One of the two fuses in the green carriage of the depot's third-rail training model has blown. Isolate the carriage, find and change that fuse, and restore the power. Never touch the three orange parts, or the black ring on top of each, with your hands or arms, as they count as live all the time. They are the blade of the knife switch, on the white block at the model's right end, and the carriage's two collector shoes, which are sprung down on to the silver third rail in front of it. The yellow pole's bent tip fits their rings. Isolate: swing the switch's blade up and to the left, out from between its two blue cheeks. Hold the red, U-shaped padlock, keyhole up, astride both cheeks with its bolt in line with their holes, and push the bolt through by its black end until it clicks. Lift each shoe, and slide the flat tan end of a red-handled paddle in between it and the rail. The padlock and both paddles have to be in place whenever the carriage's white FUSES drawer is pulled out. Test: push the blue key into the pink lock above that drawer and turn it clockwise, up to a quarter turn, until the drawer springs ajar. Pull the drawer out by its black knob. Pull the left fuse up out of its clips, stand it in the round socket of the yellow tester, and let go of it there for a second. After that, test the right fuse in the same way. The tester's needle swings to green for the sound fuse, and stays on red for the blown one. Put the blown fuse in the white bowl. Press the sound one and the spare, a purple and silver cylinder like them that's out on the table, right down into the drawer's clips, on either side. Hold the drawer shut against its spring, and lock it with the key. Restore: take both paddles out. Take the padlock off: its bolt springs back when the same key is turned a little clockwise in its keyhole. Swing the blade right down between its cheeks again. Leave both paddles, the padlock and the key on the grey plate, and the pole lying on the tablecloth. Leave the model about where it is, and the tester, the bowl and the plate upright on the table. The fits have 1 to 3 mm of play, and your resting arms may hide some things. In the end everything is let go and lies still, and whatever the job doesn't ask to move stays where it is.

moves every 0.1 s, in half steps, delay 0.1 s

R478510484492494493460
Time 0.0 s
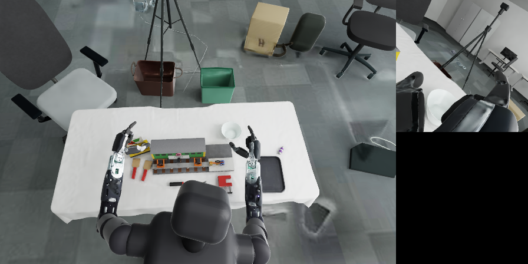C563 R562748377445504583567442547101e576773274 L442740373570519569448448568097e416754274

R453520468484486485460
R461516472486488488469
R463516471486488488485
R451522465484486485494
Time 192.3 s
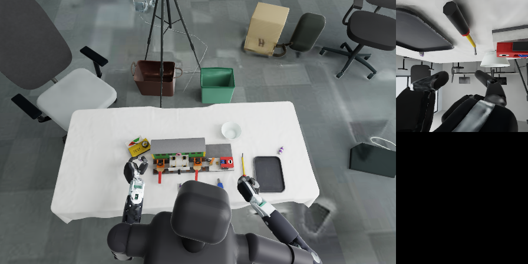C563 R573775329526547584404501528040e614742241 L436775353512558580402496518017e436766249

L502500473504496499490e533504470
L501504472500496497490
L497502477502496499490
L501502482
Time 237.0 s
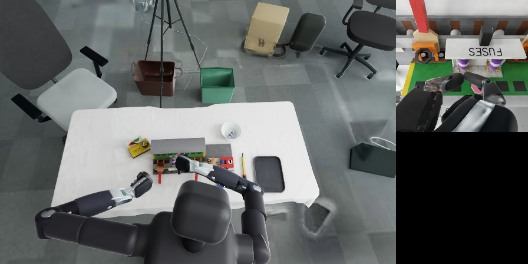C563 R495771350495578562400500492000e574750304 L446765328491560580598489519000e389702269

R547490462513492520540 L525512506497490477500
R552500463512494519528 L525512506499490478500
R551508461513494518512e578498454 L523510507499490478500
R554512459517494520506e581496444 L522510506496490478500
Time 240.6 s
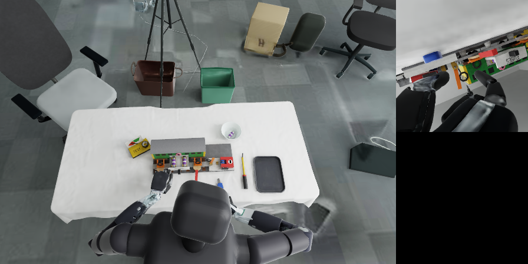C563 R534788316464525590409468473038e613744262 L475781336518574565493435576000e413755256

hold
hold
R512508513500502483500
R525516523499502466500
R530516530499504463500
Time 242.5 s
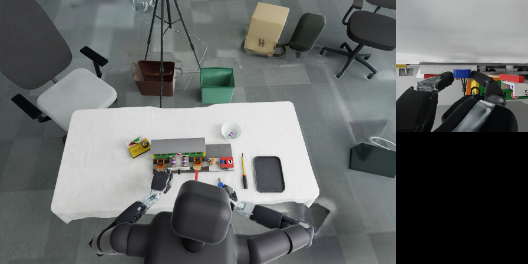C563 R542791323479538590403501477025e614741265 L475782336518574565492435576000e414755255

R500466500
R500488500
hold
hold
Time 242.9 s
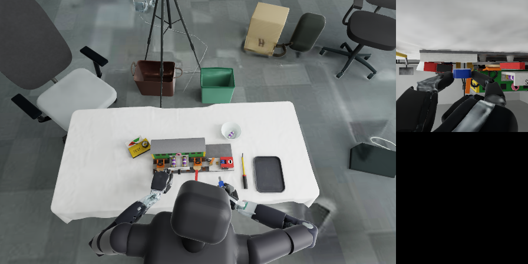C563 R542787323479537590403501477025e615739266 L475782336518574565492435576000e414755256

R477482510498502514490 L499500508
R453466518497502525490 L499500516
R455468517500502523490 L499498516
R455468517500502523490 L500498520
R447464520496504528490 L501498524
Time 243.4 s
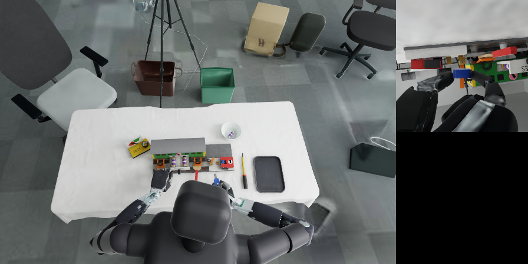C563 R534781326475536590403485479025e612743268 L474782339518574565492436576000e415756257

R458472517499502521490 L502498519e513510508
R455476517500502523490 L501498522e514510509
R446472521497504530490 L499498528
R462480516497504520490 L499498521
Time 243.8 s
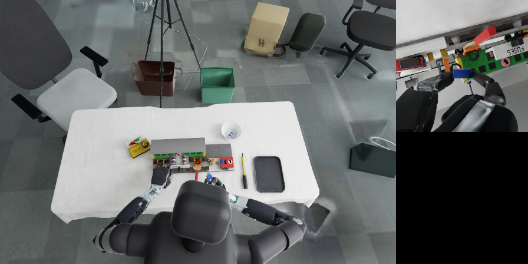C563 R525776329471533590407469481025e608748271 L474782343518574565492435576000e416757259

R460484517497504520490 L500498523
R445480524497506530490 L499498528
R459484516499504521490 L499498521
R460490517497502520490 L500498523
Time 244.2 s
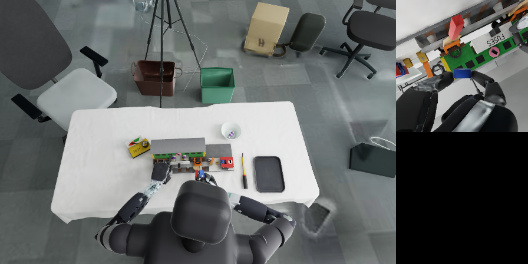C563 R515772333468529590413453484025e600757275 L474782348518574565492435576000e417758263

R445490524495504529490 L500498530
R434490525497504535490e433554508 L500498520
R434494525497504535490e429552506 L500498507
R441502522494506532490
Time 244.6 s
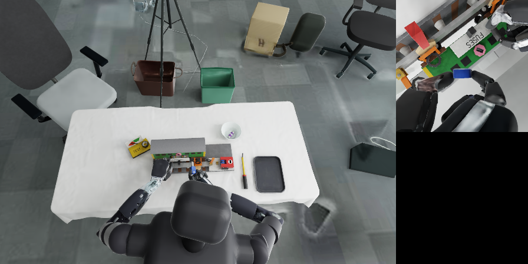C563 R504771337465524590424436488025e591764277 L474782351518574565492435576000e418758266

R449504519497504525490
R459504516497502520490
R477502510498502511490
R483502508497502510490
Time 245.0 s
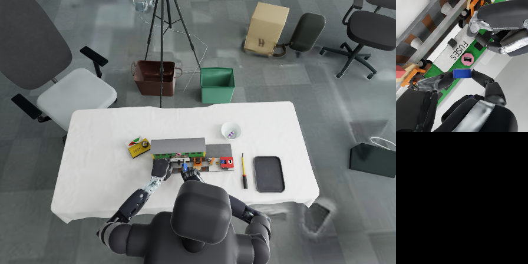C563 R495772341463521591436424491025e579770278 L474782352518574565492435576000e418758266

R480504510498502511490
R479504509498502511490
R485502506499502508490
R488502507499502508490
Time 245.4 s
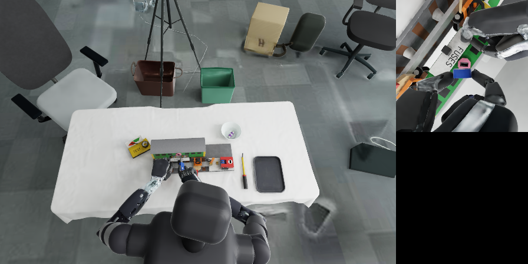C563 R491772342463519591442419493025e575772278 L474782352518574565492435576000e418758266

R489502506498502507490
R488502504499500506490
R489502506499500506490
R491502504499502506490
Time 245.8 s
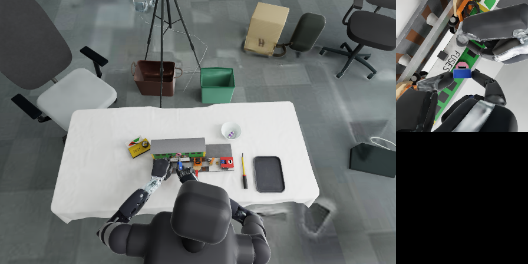C563 R489773343462518591445417493025e572773278 L474782352518574565492435576000e418758266

R494500502
R497500502
hold
hold
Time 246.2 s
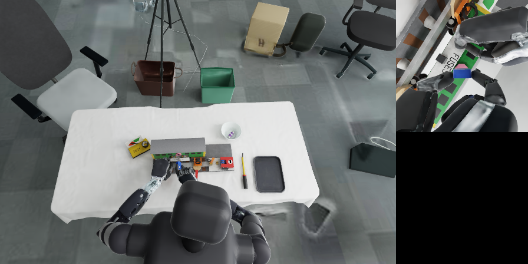C563 R488773343463517591446416494025e571773278 L474782352518574565492435576000e418758266

hold
L501500504
L499500508
L500500510
L500500510
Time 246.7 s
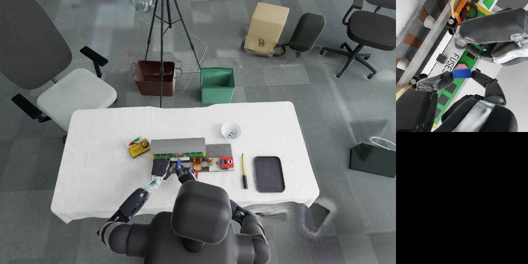C563 R488773343463517591446416494025e571773278 L474782353518574565492435576000e419758267

L500500510
L500500510
L500500507
L501500504
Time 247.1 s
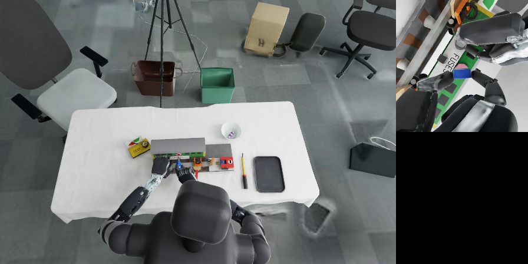C563 R488773343463517591446416494025e571773278 L474782355518574565492435576000e419758268

L501500504
L499500506
L499500506
L501500504
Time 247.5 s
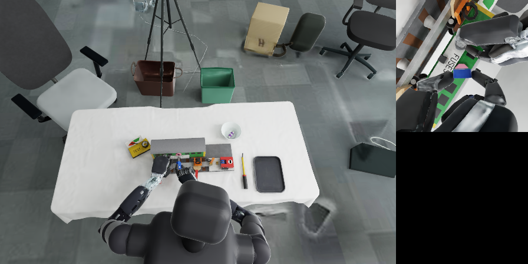C563 R488773343463517591446416494025e571773278 L474782355518574565492435576000e419758269

L500500500
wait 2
L499500496
L498498494
L498500497
hold
R499500506
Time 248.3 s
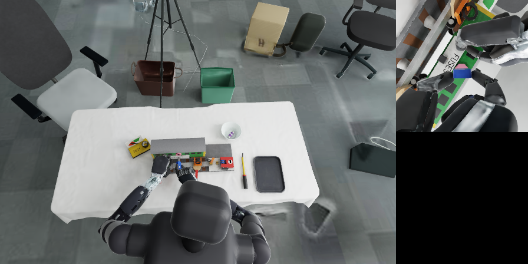C563 R488773343463517591446416494025e571773279 L474781355518574565491435576000e419758268

R500500510
R498500511
R498500511
R498500511
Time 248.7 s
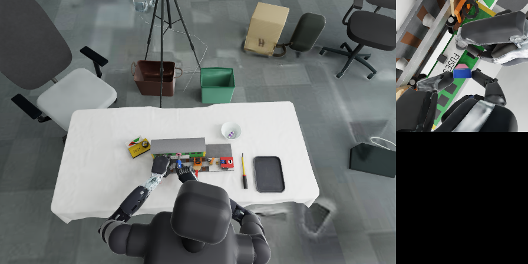C563 R488773345463517591447416494025e570773279 L474781355518574565492435576000e419758268

R499500508
R499500508
R500500510
R499500506
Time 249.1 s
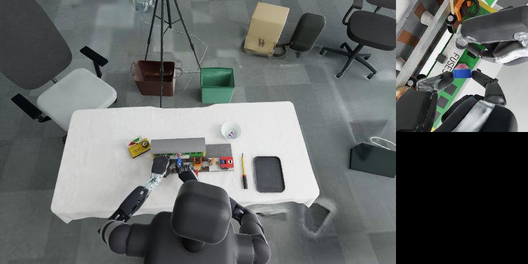C563 R488773348463517591447416494025e569772280 L474781355518574565492435576000e419758268

R498500507
R498500511
R500500507
R500500507
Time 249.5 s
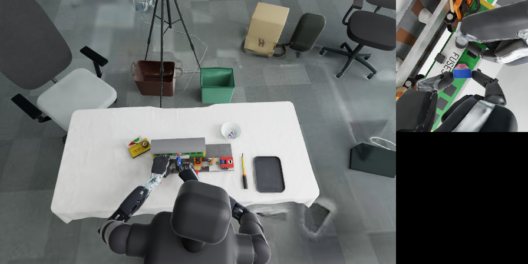C563 R488773349463517591447416494025e569772281 L474781355518574565492435576000e419758268

R498500511
R499500508
hold
hold
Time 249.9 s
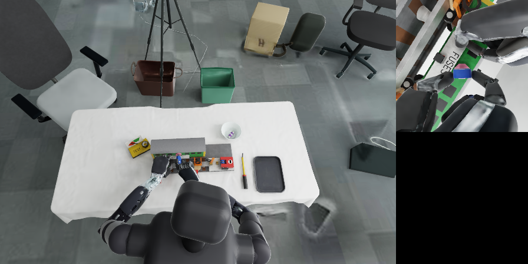C563 R487773350463517591447416494025e569771283 L474781355518574565492435576000e419758268

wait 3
R500500497
R500500497501500484490
R499500498501500469490
R500498500502500463490
R500498500502498463490
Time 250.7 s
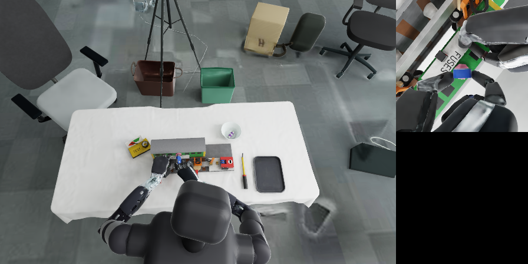C563 R487773350466522591435424494025e570770285 L474781355518574565492435576000e419758268

R500498500502498463490
R499500498504500462490
R499500498504500462490
R499498498502500463490
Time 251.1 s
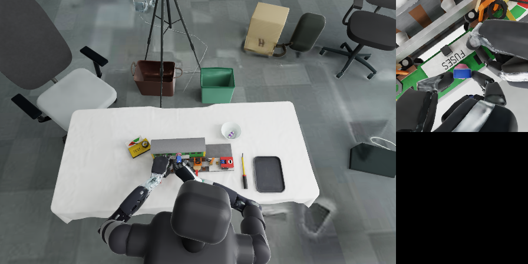C563 R487772351474530592415448493025e571765291 L474781355518574565492435576000e419758268

R499500498504500462490
R499500498504498462490
R499500498502498463490
R499498498503500468492
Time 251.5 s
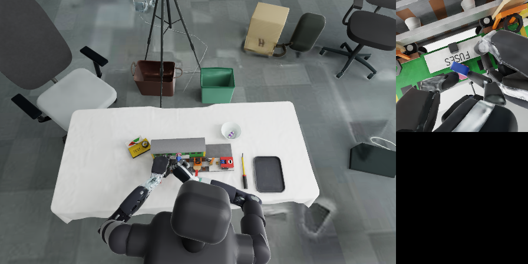C563 R487772350481534592405470491007e571761296 L474781355518574565492435576000e419758268

R500504500503500465500 L490488483
R500504500502500463500 L480476467
R500504500501500464500 L475472461
R502504499502500466500e482496509 L475472461
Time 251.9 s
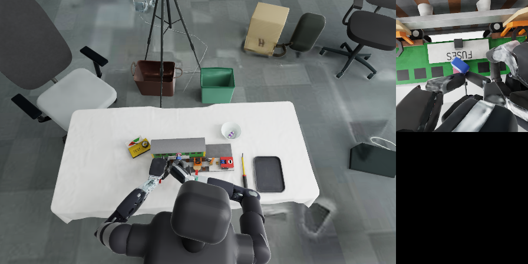C563 R486771350490536593400498491002e568757300 L470778350518574565492435576000e415756263

R502506499501502484500e489508496 L461468462500494500540
R502506499499502506500 L451466462500488500540
R503506500498502511500 L455470467500488500540
R503506500 L454470469499486498526
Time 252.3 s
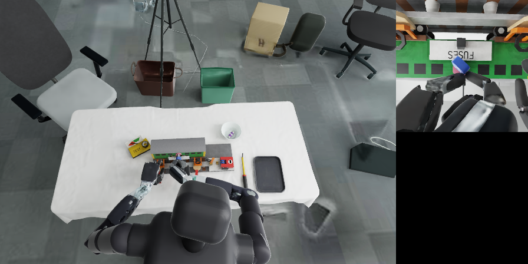C563 R486771350492535593400500491002e567758300 L461772343513574566487435575040e409751255

R504506499 L447468470499484498515
R504506499 L450470470500486500507
R503506500 L467480480500492500500
R503506500 L474484482500494500500
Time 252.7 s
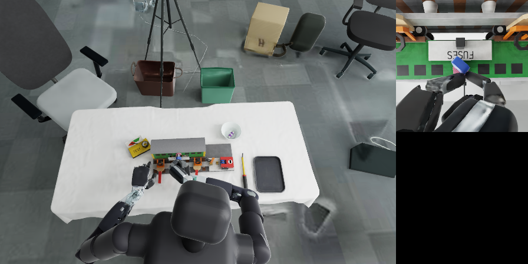C563 R486771350492535593400499491002e567758300 L451766337506574567479435574052e406747247

R503506500 L475482484500492500500
R503506500e500512490 L476482485500492500500
R503506500e499512488 L480486487500494497500e505496474
R504506499 L484488489e507500477
